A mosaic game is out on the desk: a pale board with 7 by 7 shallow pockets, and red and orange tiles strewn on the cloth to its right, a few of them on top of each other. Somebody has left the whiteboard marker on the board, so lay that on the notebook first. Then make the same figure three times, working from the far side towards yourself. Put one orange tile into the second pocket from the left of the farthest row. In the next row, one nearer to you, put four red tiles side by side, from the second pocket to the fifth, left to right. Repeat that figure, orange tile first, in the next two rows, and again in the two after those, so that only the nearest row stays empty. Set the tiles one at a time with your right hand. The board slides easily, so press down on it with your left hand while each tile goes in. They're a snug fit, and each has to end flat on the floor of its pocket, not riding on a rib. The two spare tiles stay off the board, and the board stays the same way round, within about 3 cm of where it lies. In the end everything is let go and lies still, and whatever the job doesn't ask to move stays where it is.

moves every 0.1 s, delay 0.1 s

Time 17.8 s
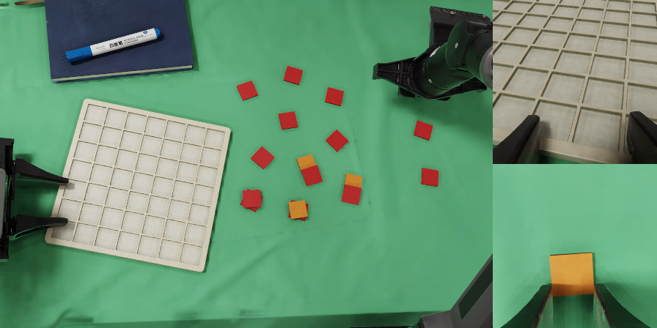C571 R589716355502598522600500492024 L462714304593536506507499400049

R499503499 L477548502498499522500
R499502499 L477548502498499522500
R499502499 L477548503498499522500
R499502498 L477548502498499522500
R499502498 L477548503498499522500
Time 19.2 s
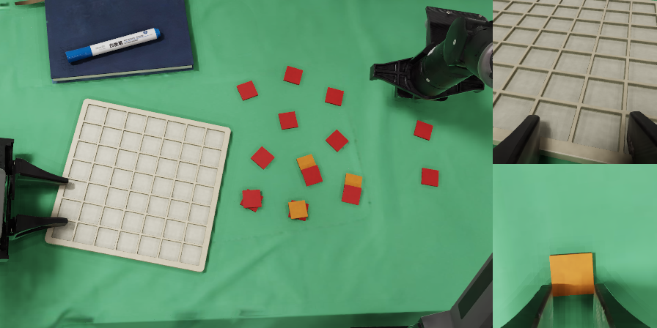C571 R586715354501598519600501493023 L462714304593536506507499400049

R443474493501502500500 L477548503498499523500
R433479489500503501490 L476548502498499523500
R429482487499504502490 L476549502498499523500
R429483487498505502504 L476549502498499523500
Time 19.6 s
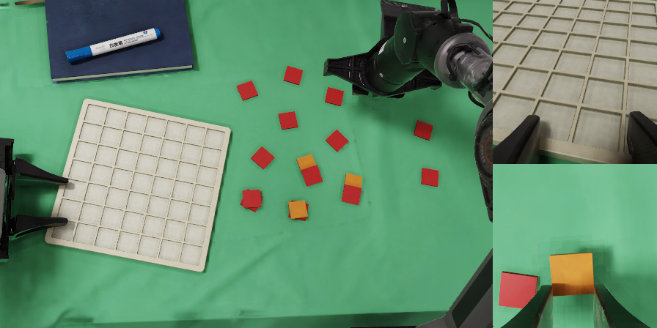C571 R565710351499599517600502493023 L462714304593535506507499400049

R429484488497505502500 L476549503498499523500
R429483491498505503490 L476549503498499523500
R428485492498506503490 L476549503498499523500
R427488491497506504504 L476549503498499523500
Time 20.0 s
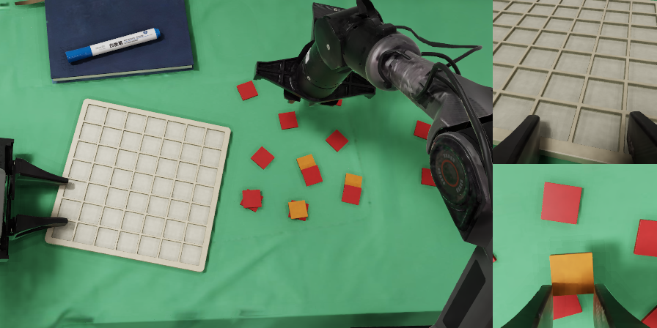C571 R537707344497599511599504489023 L462714304593535506507499400049

R426489490497507504500 L476549503498499523500
R426490490497507505490 L476549503498499523500
R425490490497507505490 L476549502498499523500
R425490490497506505504 L476549502498499523500
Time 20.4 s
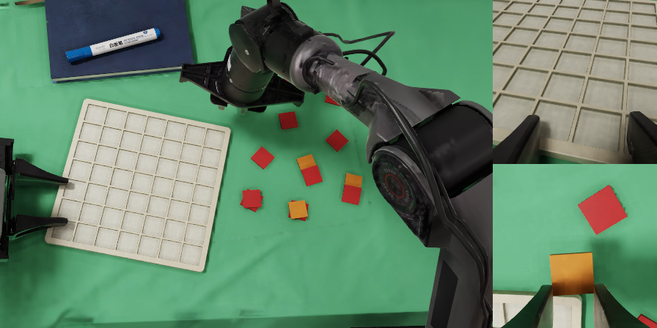C571 R515706340494600507599507485023 L462714304593535506507499400049

R425491489496506504500 L476549503498499523500
R426492489497506504500 L476549503498499523500
R429493489497505503490 L476549502498499523500
R439495491498505503490 L476549503498499523500
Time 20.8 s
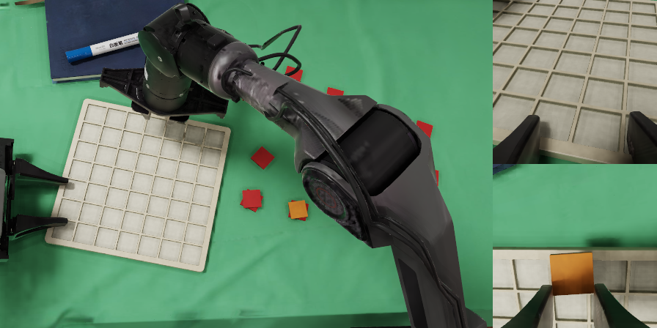C571 R489707335491600503598509481023 L462714304593535506507499400049

R449496493499504502504 L476549503498499523500
R469500496500504502500 L476550503498499523500
R484503499501503501500 L476550503498499523500
R495500502501503501490 L476549503498499523500
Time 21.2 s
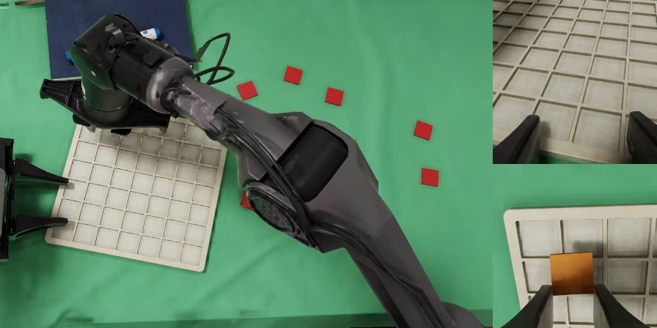C571 R473711330490600500597509479023 L462714304593535506507499400049

R498495505502503502490 L476549502498499523500
R498490507502502502504 L476549502498499523500
R499489507502502502500 L476549503498499523500
R499489507502502502490 L476549503498499523500
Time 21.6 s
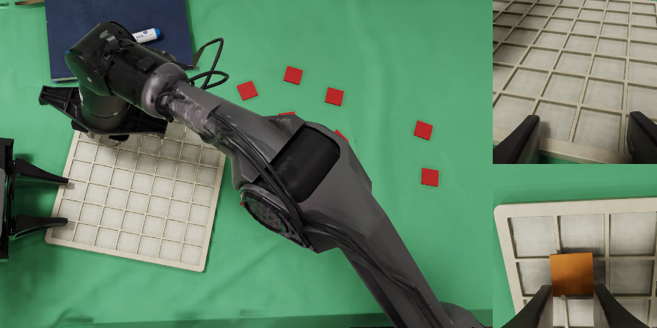C571 R473712329491600499597508478023 L462714304593535506507499400049

R498489507502502502490 L476549502498499523500
R499489506502502502504 L476549502498499523500
R500491505 L476549502498499523500
R501493504 L476549503498499523500
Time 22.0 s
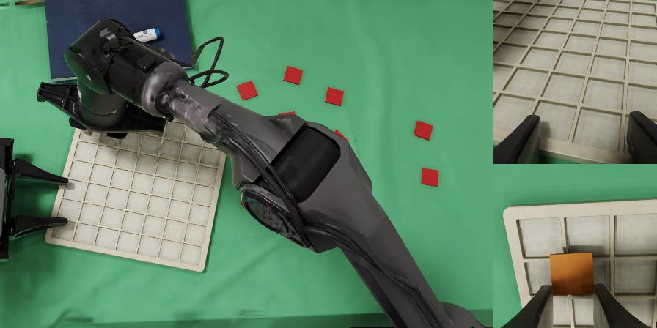C571 R472711330490599500597510477023 L462714304593535506507499400049

R501497502501500500490 L476549503498499523500
R501499501500500500504 L476549502498499523500
L476549503498499523500
R501500500500500500490 L476549503498499523500
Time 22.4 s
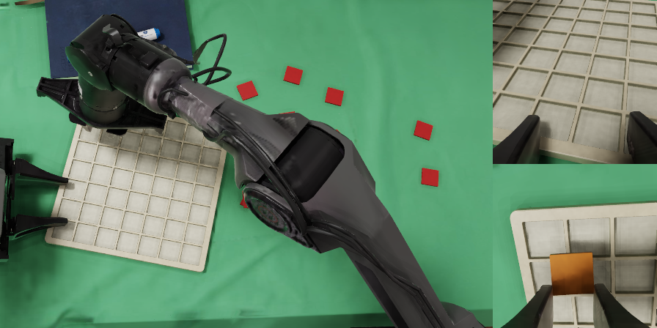C571 R472709331489599501597511477023 L462714304593535506507499400049

R502508501501500501490 L476549503498499523500
R504516502501500502504 L476549502498499523500
R505517502 L476549503498499523500
R504514502 L476549502498499523500
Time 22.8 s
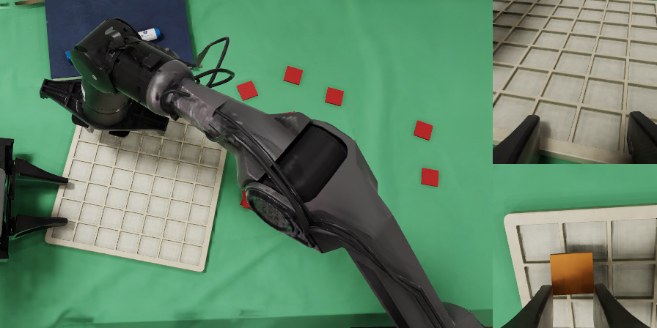C571 R473712331488599501596512476023 L462714304593535506507499400049

R503507501500499501490 L476549503498499523500
R501504501 L476549502498499523500
R499502499500498501504 L476550502498499523500
R499502499 L476549502498499523500
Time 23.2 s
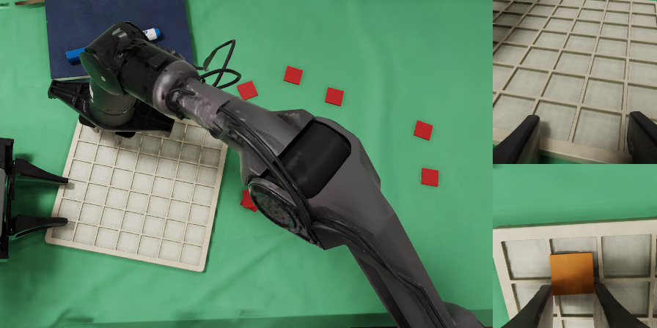C571 R474714332488599502596512475023 L462714304593535506507499400049

R499502499500499500490 L476549503498499523500
R500502499 L476549502498499523500
R500502499500499500504 L476549502498499523500
R500502499 L476549503498499523500
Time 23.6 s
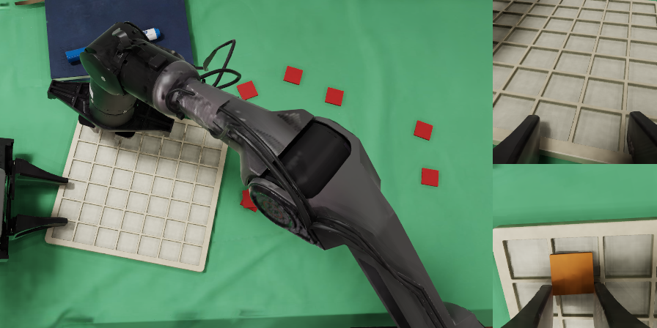C571 R474714332487599502596513476023 L462714304593535506507499400050

R500502499500500500490 L476549503498499523500
R500502499 L476550502498499523500
R500502499500500500504 L476550502498499523500
L476549503498499523500
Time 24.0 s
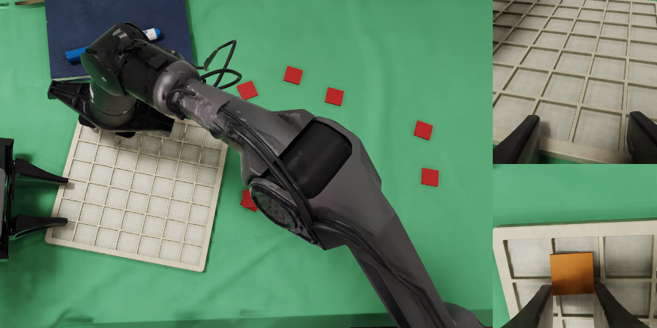C571 R474714332487599502596513476023 L462714304593535506507499400050

R500502499500500500490 L476549502498499523500
L476549502498499523500
R500501499500500500504 L476549503498499523500
L476549503498499523500
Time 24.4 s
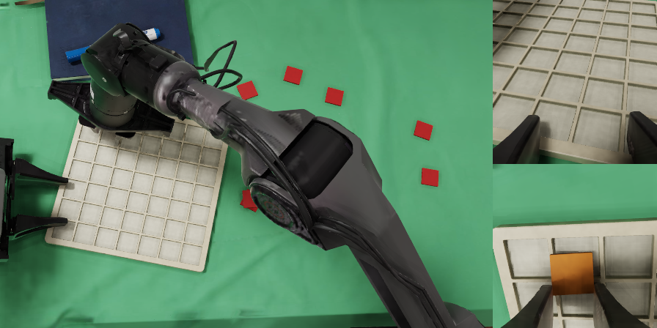C571 R474714332487599502596513476023 L462714304593535506507499400050

R500501499500500500490 L476549502498499523500
R503502500 L476549502498499523500
R506502502500500500504 L476549503498499523500
R510502504500500498500 L476549502498499523500
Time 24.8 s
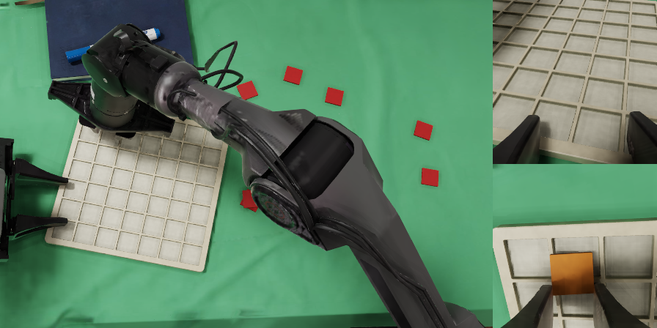C571 R474714332486599503596514477023 L462714304593535506507499400050

R513502506500500497490 L476549502498499523500
R512502509501500495490 L476549503498499523500
R511503511502500493504 L476549502498499523500
R510502510502500494500 L476549502498499523500
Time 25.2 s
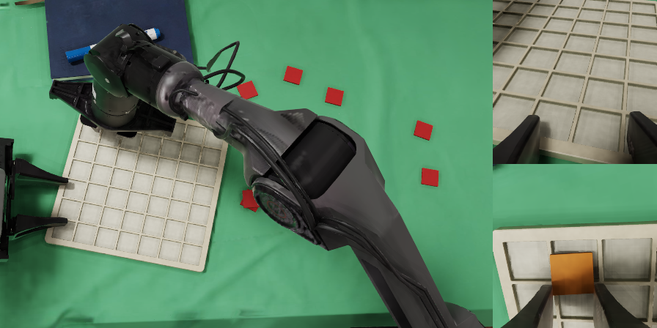C571 R475714333487599503596514477023 L462714304593535506507499400050

R508502508502500496490 L476549503498499523500
R507502505501501497490 L476549502498499523500
R506501505501501497504 L476549502498499523500
R507502504500501497500 L476549502498499523500
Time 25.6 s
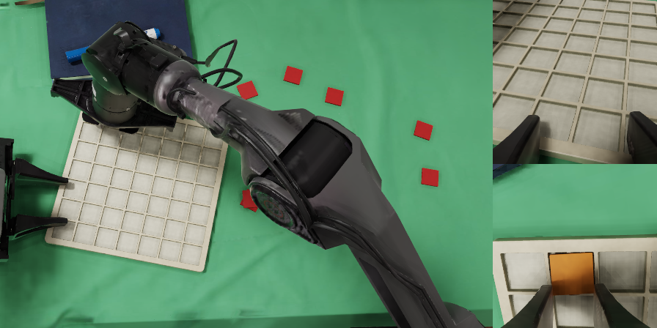C571 R475714334489599505597512478023 L462714304593535506507499400050

R507502505500501497490 L476549502498499523500
R506501504 L476549502498499523500
R505501504501501498504 L476549503498499523500
R505501504 L476549502498499523500
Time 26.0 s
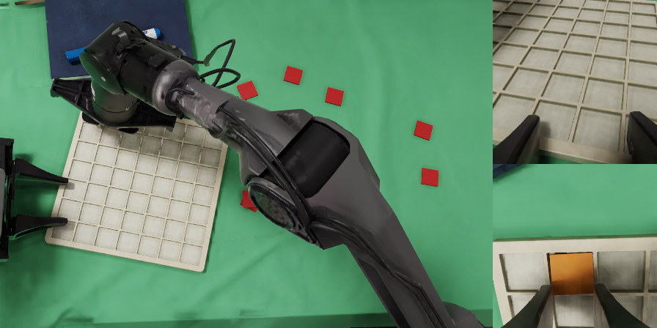C571 R476714334490599505597510478023 L462714304593535506507499400050

R504501504501500499490 L476549502498499523500
R504501503 L476549502498499523500
R504501503500500500504 L476549502498499523500
R503501503 L476549503498499523500
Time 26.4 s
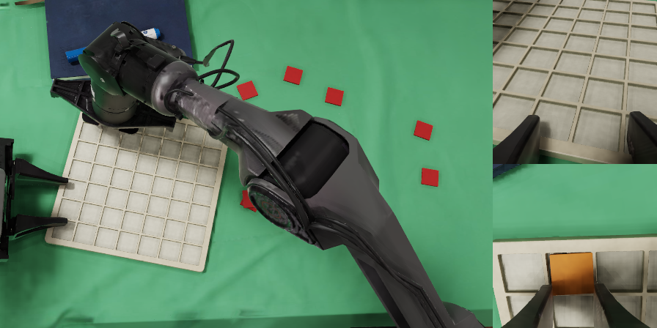C571 R476714334491599505597510478023 L462714304593535506507499400050

R503501503 L476549502498499523500
R503501503500501500490 L476549502498499523500
R503501503500501500514 L476549502498499523500
R503501502500501500512 L476549502498499523500
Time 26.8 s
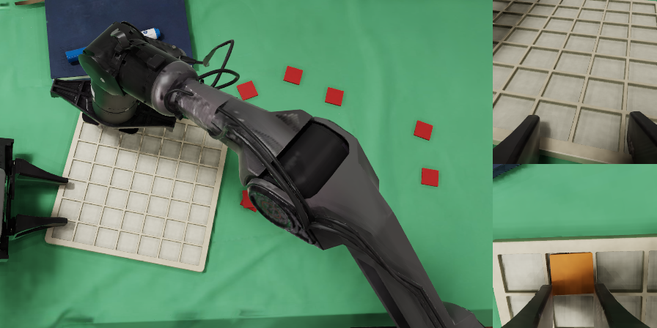C571 R476714334491599505597510478025 L462714304593535506507499400050

R503501502500501500507 L476549503498499523500
R494498495 L476549502498499523500
R489497490 L476550502498499523500
R489497490 L476550502498499523500
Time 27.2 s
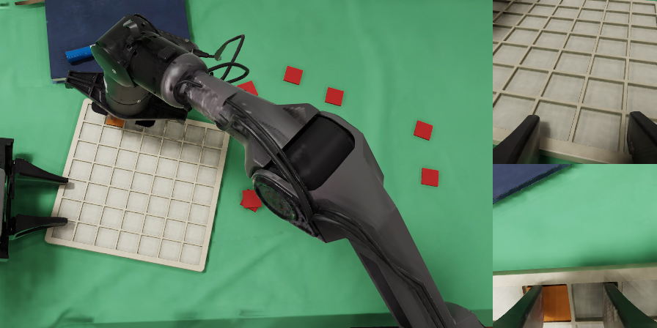C571 R480715337493600506597508475034 L462714304593535506507499400050

R489491492 L476549502498499523500
R491485494 L476549502498499523500
R503479500500498501500 L476549502498499523500
R513474506501497501500 L476549502498499523500
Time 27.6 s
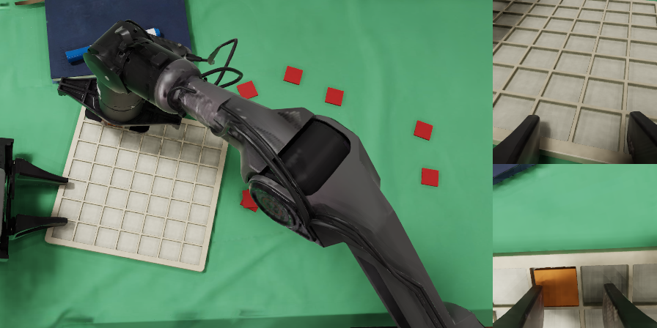C571 R478714335493600505597508478034 L462714304593535506507499400050

R536474514504489500500 L476550502498499523500
R556479519506482498500 L476550502498499523500
R571487525509474496500 L476549502498499523500
R575491529512468496500 L476549502498499523500
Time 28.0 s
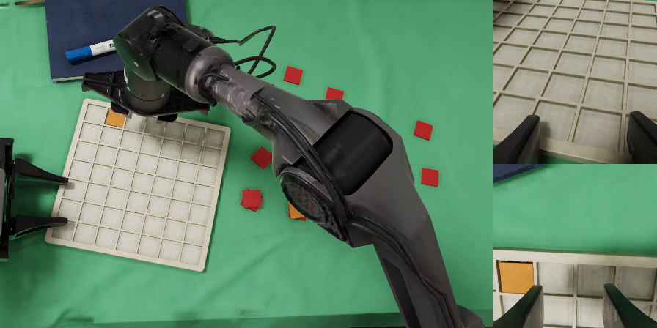C571 R490708337494600506599507491034 L462714304593535506507499400050

R575494530514466496500 L476549502498499523500
R574496529513467496500 L476549502498499523500
R563499526511474497500 L476550502498499523500
R553501523509480498500 L476550502498499523500
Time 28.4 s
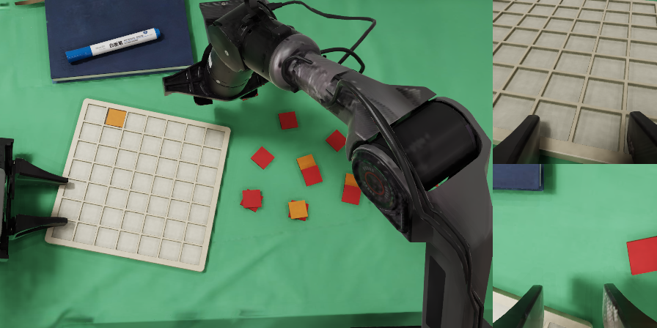C571 R515708346494599514597502525034 L462714304593535506507499400050

R531506516507488499500 L476549502498499523500
R513509510505493500500 L476549502498499523500
R501505506503497501500 L476549502498499523500
R500502505 L476549502498499523500
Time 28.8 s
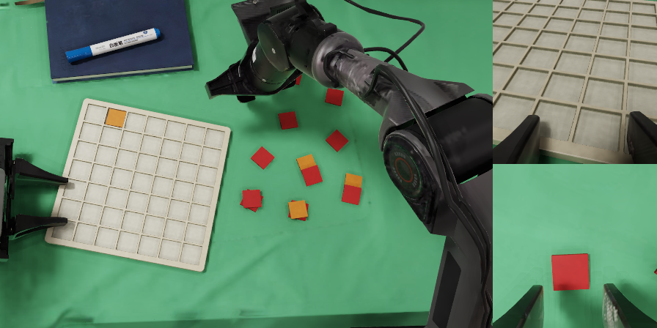C571 R525710350493598518593500538034 L462714304593535506507499400050

R500501504 L476549502498499523500
R501500504 L476549502498499523500
R501500504 L476549502498499523500
R501500504 L476549502498499523500
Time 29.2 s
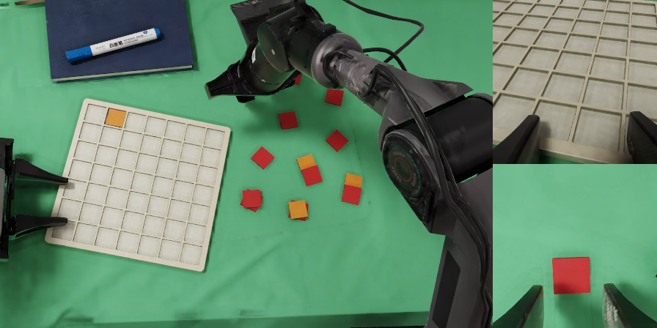C571 R525711350493598519592499539034 L462714304593535506507499400050

R500500503 L476549502498499523500
R500499503 L476549502498499523500
L476549502498499523500
L476549502498499523500
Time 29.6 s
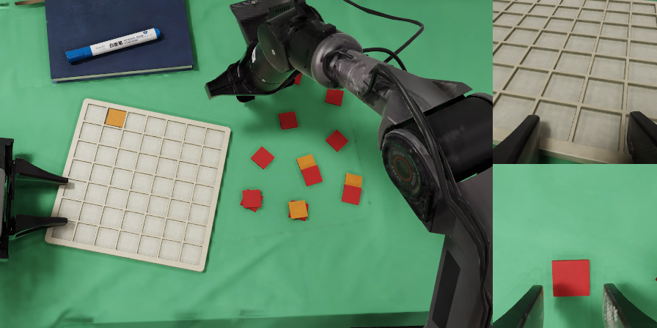C571 R525711351492598519592499539034 L462714304593535506507499400050

L476549502498499523500
L476550502498499523500
L476550502498499523500
R499507499 L476550502498499523500
R500515496 L476549502498499523500
R500517495 L476549502498499523500
R502517494 L476549502498499523500
R503513493 L476549502498499523500
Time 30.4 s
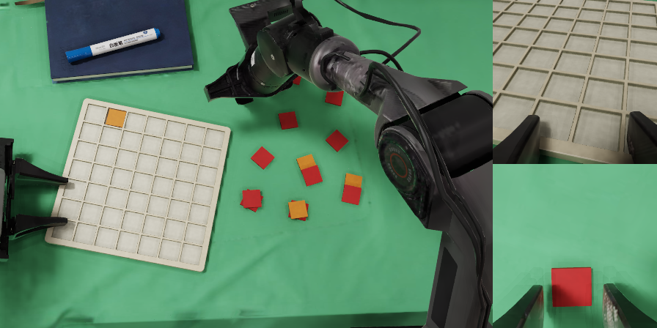C571 R524714351491597520592500539034 L462714304593535506507499400050

R504510493 L476549502498499523500
R505507492 L476549502498499523500
R505505492 L476549502498499523500
R504504493500501499485 L476549502498499523500
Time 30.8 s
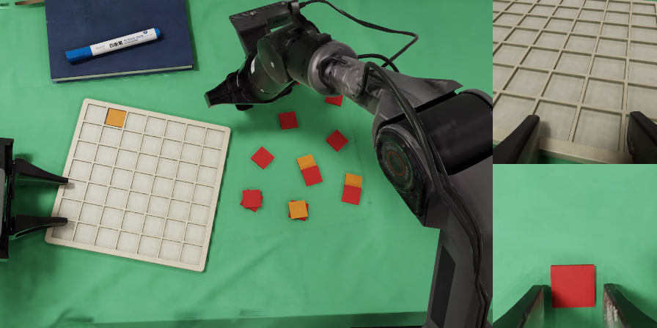C571 R525716350491597520592500540034 L462714304593535506507499400050

R504503494500501499485 L476549502498499523500
R504503494499501499493 L476549502498499523500
R503503493 L476549502498499523500
R503503493 L476549502498499523500
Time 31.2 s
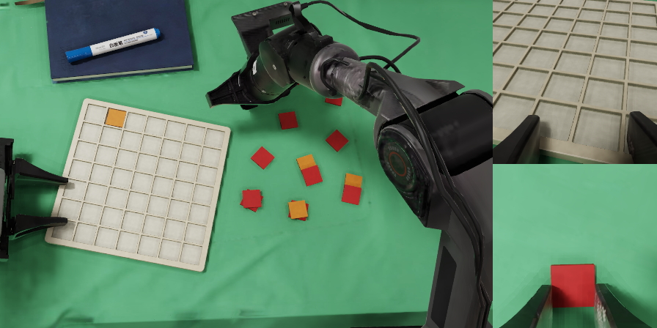C571 R525716350491597522592500539024 L462714304593535506507499400050

R503503493 L476549502498499523500
R502503494498500499506 L476549502498499523500
R501503495 L476549502498499523500
R501503496 L476550502498499523500
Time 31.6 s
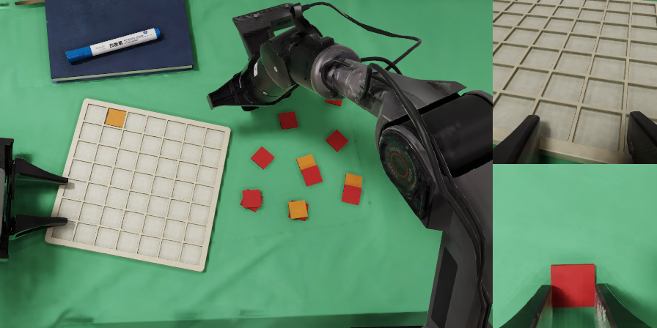C571 R526716349491597522592500539024 L462714304593535506507499400050

R501503496 L476550502498499523500
R501502497 L476550502498499523500
R500502497 L476549502498499523500
R500502498 L476549502498499523500
R500502498 L476549502498499523500
R500502498 L476549502498499523500
R500502498 L476549502498499523500
R500502498 L476549502498499523500
R500501498 L476549502498499523500
R500502498 L476549502498499523500
R500494499 L476549502498499523500
R500486499 L476549502498499523500
R488479495499502500490 L476549502498499523500
R476472494500504502490 L476549502498499523500
R451469492499511504504 L476549502498499523500
R432465493499518507500 L476550502498499523500
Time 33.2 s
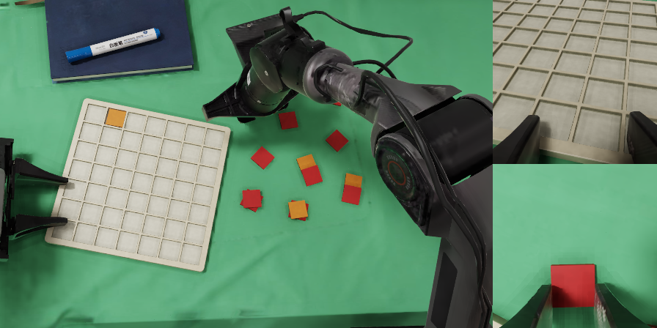C571 R521714341496599513593499536024 L462714304593535506507499400050

R420468490498525509500 L476550502498499523500
R417476485495529509500 L476549502498499523500
R417482482493531509500 L476549502498499523500
R417485481492531509500 L476549502498499523500
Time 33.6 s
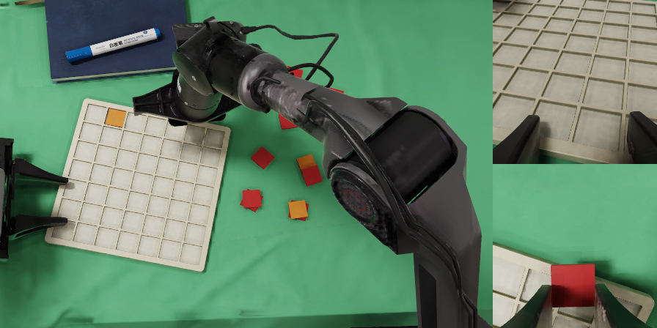C571 R499709335494599509599504514024 L462714304593535506507499400050

R424488483494526509500 L476549502498499523500
R430491485495522508500 L476549502498499523500
R450497492498514507500 L476549502498499523500
R465502497500509506500 L476549502498499523500
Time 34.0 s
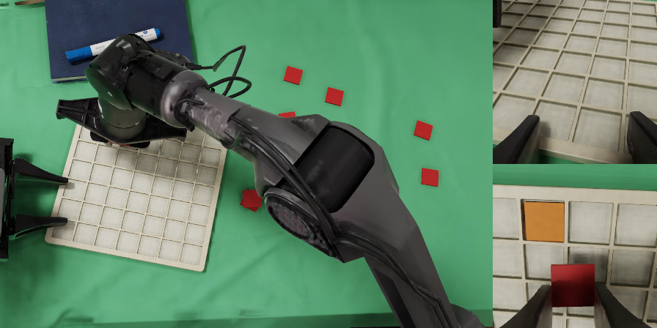C571 R477711326493600502599508486024 L462714304593535506507499400050

R479503506502505505500 L476549502498499523500
R483501513503504505500 L476549502498499523500
R488499515503502505500 L476549502498499523500
R493500514503502504500 L476550502498499523500
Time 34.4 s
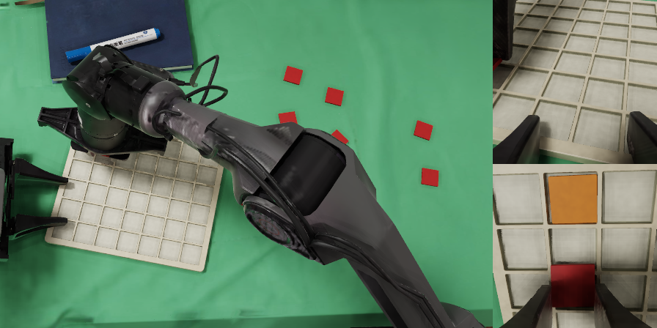C571 R473714324492600500598508481024 L462714304593535506507499400050

R500500513503501504500 L476549502498499523500
R504500514503502504500 L476549502498499523500
R508500514503501503500 L476549502498499523500
R511500515503501501500 L476549502498499523500
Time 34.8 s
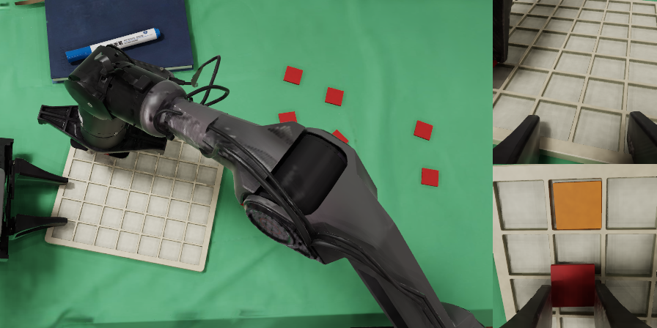C571 R473714325490600502598510481024 L461714304593535506507499400050

R509500516504501498500 L476549502498499523500
R506500517505501497500 L476549502498499523500
R505499516505501497500 L476549502498499523500
R505499515504501498500 L476549502498499523500
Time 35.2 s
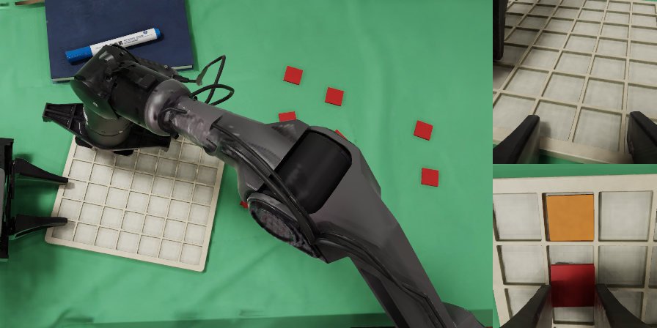C571 R474714326491600503598509482024 L461714304593535506507499400050

R505499514503501499500 L476549502498499523500
R505499513 L476549502498499523500
R505498513 L476550502498499523500
R504498513 L476550502498499523500
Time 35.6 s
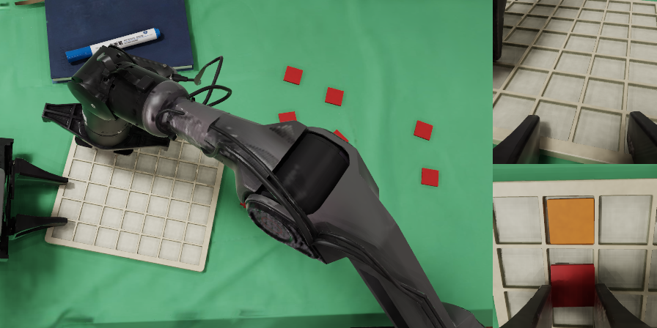C571 R474714326492600504598508482024 L461714304593535506507499400050

R504499512 L476550502498499523500
R503499509 L476549502498499523500
R502499505 L476549502498499523500
R502498504 L476549502498499523500
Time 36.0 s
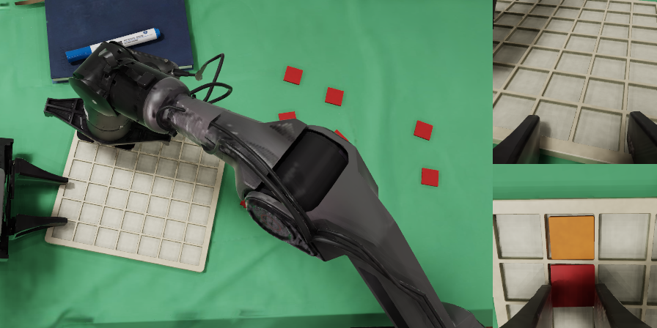C571 R475714328493600506598508482024 L461714304593535506507499400050

R502498504 L476549502498499523500
R502498503500501500514 L476549502498499523500
R502498503500501500511 L476549502498499523500
R501498503501501500505 L476550502498499523500
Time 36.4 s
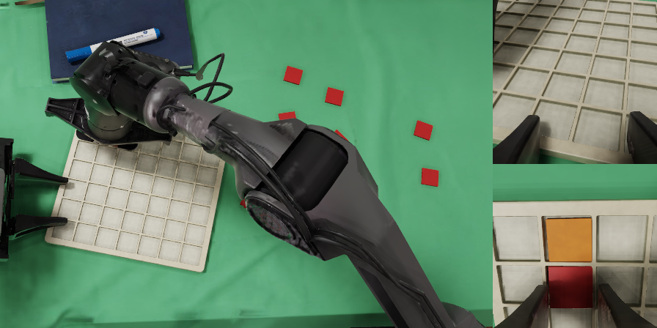C571 R476715329494600505598507481032 L461714304593535506507499400050

R495496500 L476550502498499523500
R493496498 L476549502498499523500
R493496498 L476549502498499523500
R493490498 L476549502498499523500
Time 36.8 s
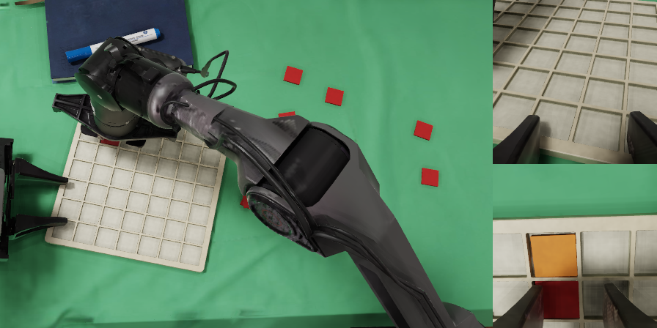C571 R477715330495600506598506480035 L461714304594535506507499400050

R492484498 L476549502498499523500
R504480501 L477549502498499523500
R515476503 L476549502498499523500
R541478508502500500500 L476549502498499523500
R561482513503500499500 L476549502498499523500
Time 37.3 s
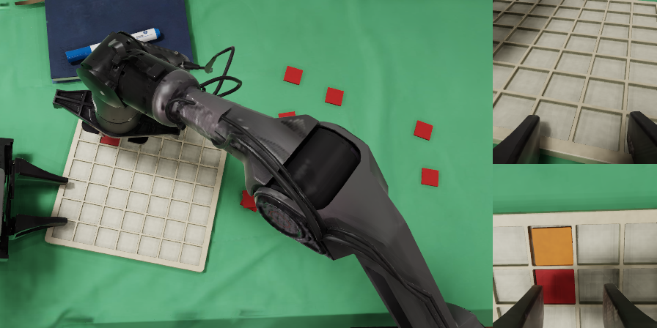C571 R482710330496600506598505480035 L461714304594535506507499400050

R575488518504501498500 L476549502498499523500
R579491521506501498500 L476549502498499523500
R580493521507501497500 L476550502498499523500
R580494520508500497500 L476550502498499523500
